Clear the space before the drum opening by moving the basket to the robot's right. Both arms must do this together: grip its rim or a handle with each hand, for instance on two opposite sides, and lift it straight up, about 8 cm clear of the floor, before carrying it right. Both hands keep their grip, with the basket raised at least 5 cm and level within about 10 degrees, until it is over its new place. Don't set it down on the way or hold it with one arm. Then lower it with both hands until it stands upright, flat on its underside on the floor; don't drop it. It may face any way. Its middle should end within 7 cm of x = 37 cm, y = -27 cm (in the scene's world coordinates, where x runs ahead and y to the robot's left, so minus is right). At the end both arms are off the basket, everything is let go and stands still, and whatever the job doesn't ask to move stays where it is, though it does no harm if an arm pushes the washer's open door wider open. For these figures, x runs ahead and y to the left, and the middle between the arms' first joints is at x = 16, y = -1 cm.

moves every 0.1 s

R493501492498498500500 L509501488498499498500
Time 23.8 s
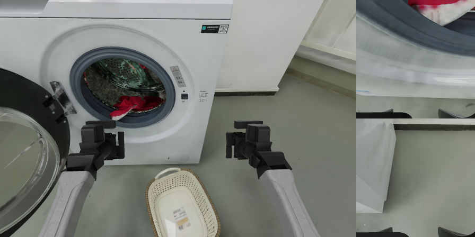C547 R567654352498565576600498504074 L439654349495564576600501506073

R487503484495496501500 L518502476496497496500
R488503484495497501500 L516503476495498496500
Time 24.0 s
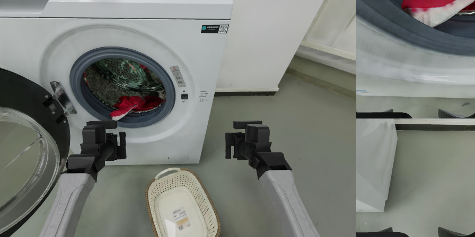C547 R566653352497565576600498505074 L441653349496564577600500506073

R485505478493496501500 L517508467492496495500
R483507474491495501500 L517516462489494494500
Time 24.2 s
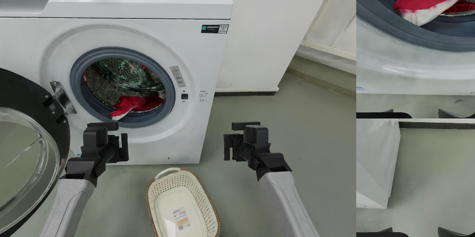C547 R564653350496566575600499507074 L445651345498563578600497505073

R480508469489494501500 L521520456486493493500
R485507475491496501500 L516520463488494495500
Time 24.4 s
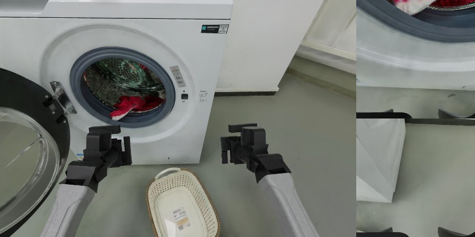C547 R560654346492569572599499511074 L450650339500565576600493506073

R486508474490496501500 L513522462487493495500
R485509472489496501500 L514524460485492495500
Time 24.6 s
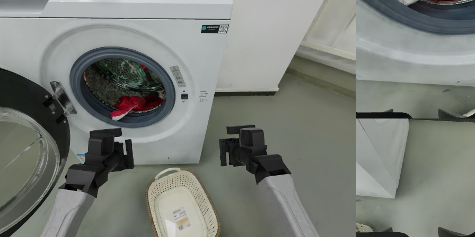C547 R558654343491571570599500513074 L453651335501567574599490508073

R480510468488495501500 L518525454484491494500
R486507474490496501500 L514522463486493496500
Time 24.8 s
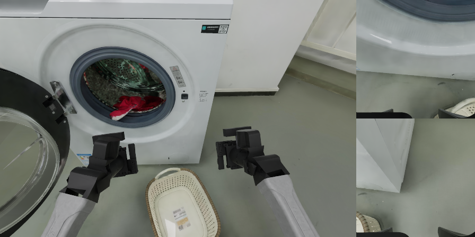C547 R555655340488574567599501517074 L458652330503570571599487509073

R487508473490496501500 L511521462486492496500
R486508472489496501500 L512522461486491496500
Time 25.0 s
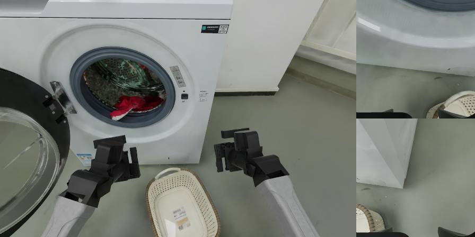C547 R553656337487576564598502519074 L460653326504572569598484512073

R481510468488495501500 L516522455485490495500
R486508474490496500500 L511520463487492497500
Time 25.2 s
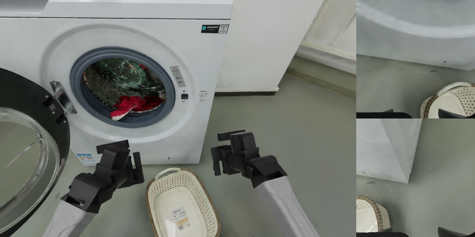C547 R550657334484578560597503523074 L465654320506575566597481512073

R488509473490496500500 L508521464487490497500
R487509472489496501500 L510522463486490497500
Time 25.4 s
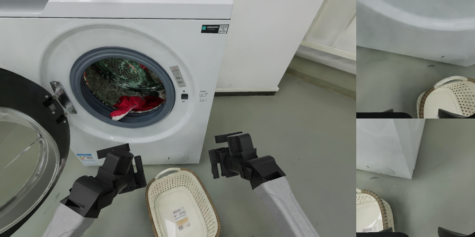C547 R548658331483580557597503525074 L467654316507577563596478516073

R483510468488494501500 L515523457485490496500
R487509474490496501500 L509520466488492497500
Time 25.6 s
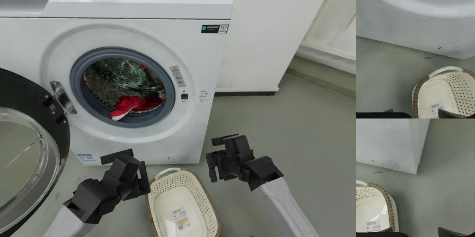C547 R545659327481582554596505528074 L472656311510580560595475517073

R487510473489496501500 L507521466488490497500
R486511473488496501500 L507521466488489498500
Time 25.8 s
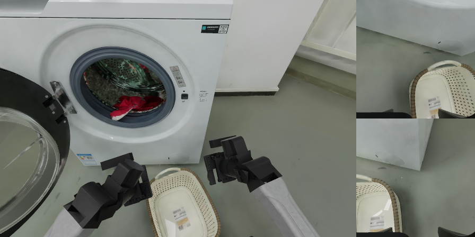C547 R543659325479584551595506529074 L474657307511581557594473521073

R484512470488494501500 L512522463487490497500
R487512473488495501500 L508520469488491498500
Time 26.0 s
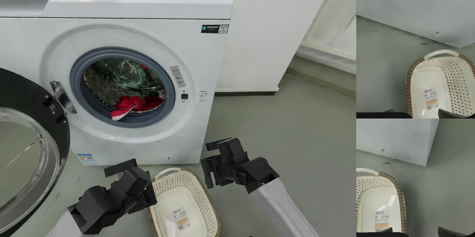C547 R541660322477585547594507533074 L478659301513584553593471523073

R490513476489496500500 L502519475490490500500
R492514479490497500500 L500518479492491501500
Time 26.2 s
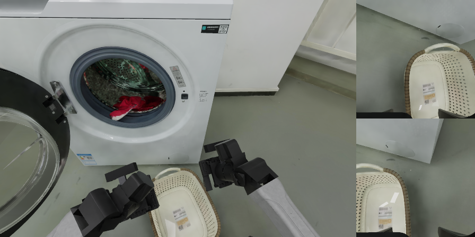C547 R539660320476586545594509534074 L480660298514585551591469527073

R492515480490498500500 L500517482493492501500
R494515481490498499500 L499517484494493502500
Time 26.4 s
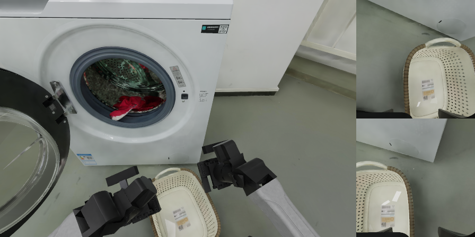C547 R538661318474586543593510536074 L482661295515586549590468529073

R496516482490498499500 L497515487495493502500
R497516483491498499500 L496514489495494503500
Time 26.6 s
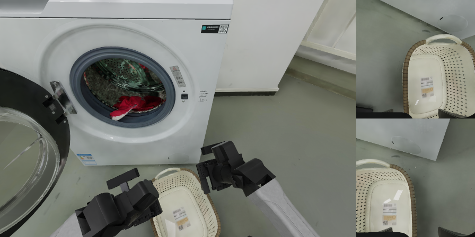C547 R537661317474587542593511536074 L483662294515586548589467531073

R497517483491499499500 L495514490495495503500
R497516483491499498500 L495514490496496504500
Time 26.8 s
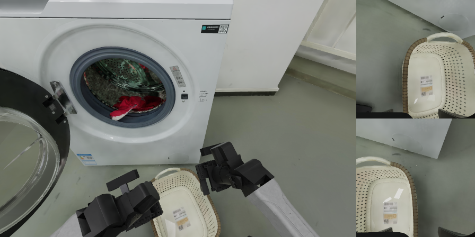C547 R536662316473588540592511537074 L484662293515587547589467532073

R497514484492498499500 L496514489496496504500
R499513486492499499500 L494513491496497504500
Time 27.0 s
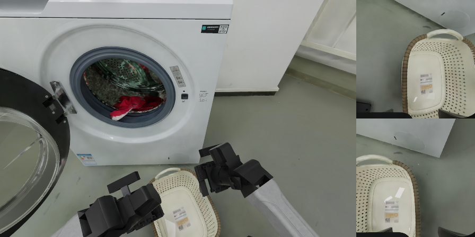C547 R535662316473588539592512537074 L485662291516587546588466533073

R501513487493499498500 L492512495497496505500
R501512488493500498500 L491512497497497505500
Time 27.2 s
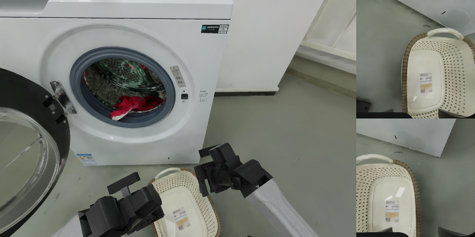C547 R535663315473588539592512537074 L485662291516587546588466534073

R501511489493500498500 L491511497497498506500
R502511489493500498500 L491511497498498506500
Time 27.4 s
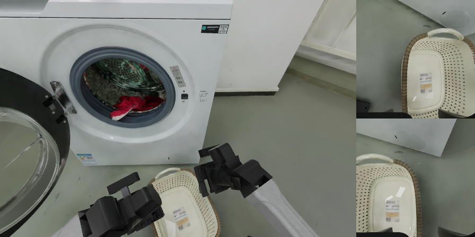C547 R535663315473588539592512537074 L485663291516587546588466534073

R502511489494500498500 L491511497498498506500
R502510490494499498500 L492510498498498505500
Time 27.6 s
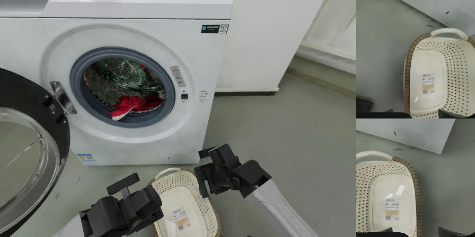C547 R535664314474589536592512537074 L484664290513588545588469535073

R501507493496499499500 L494506498498499504500
R500503497 L497503499
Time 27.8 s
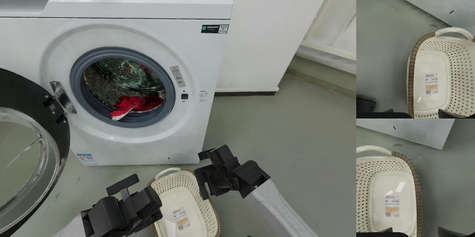C547 R536665312474590534592513537074 L483665290511589545589471536073

hold
hold
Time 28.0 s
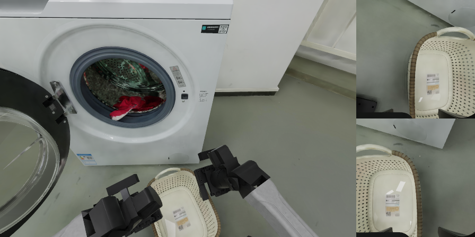C547 R536665312474590534592513537074 L482665290510589544589472536073

hold
hold
R500509507 L502509505501500499500
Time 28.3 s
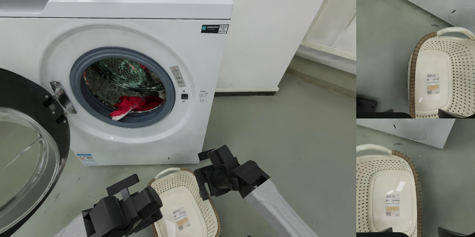C547 R536666312474591533592513537074 L482666290510589544589472536073

R499517512 L502517508
R499517513501499500500 L503516508501499498500
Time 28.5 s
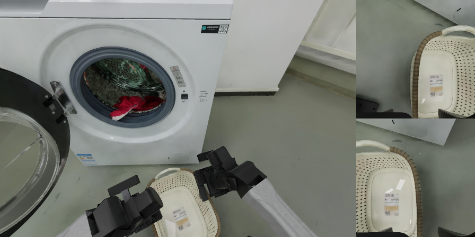C547 R536668312474591532592513537074 L482669290508590543589474537073

R498515514502499500468 L506512508502500496469
R498511513505499501468 L509508507503501495469
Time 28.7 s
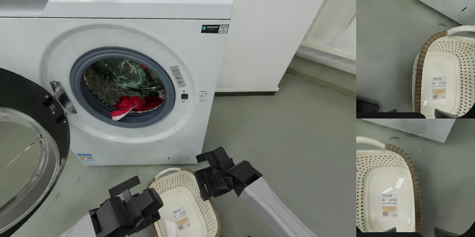C547 R536672313475592530592513537051 L481672291507590543589475539051

R498511512505499502480 L508510505503502495481
R499510510504499502500 L507509504503502496500
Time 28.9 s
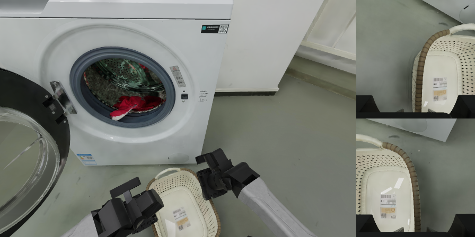C547 R536675313476592529592513537040 L481675291507590543589475539042

R499505511505499502505 L507505505503502495500
R498503511505500502500 L508503505503501495500
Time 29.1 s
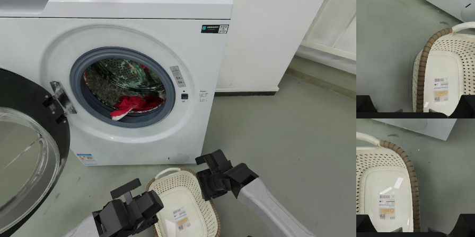C547 R536677313475592529592513538041 L481677291507590543589474538042

R498504510505500502500 L507503505502501495500
R499505509505500502500 L507504504502501496500
